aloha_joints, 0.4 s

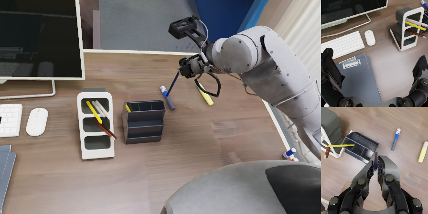R joints -24 -65 39 -105 -45 30 88, 498 -39 323, 52 29 -80, 48 -87 0, 6. L joints 102 -54 -145 -120 10 -31 -79, 354 448 365, 76 -32 -56, -36 -93 3, 121. Camera 20 205 835, 55 -25 -80, -18 -97 18
[1.779, -0.944, -2.532, -2.094, 0.183, -0.545, -1.378, 1.00, -0.414, -1.128, 0.685, -1.833, -0.782, 0.521, 1.528, 0.05]

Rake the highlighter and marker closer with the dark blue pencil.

[1.779, -0.944, -2.532, -2.094, 0.183, -0.545, -1.378, 1.00, -0.310, -1.220, 0.522, -1.834, -0.783, 0.695, 1.526, 0.00]
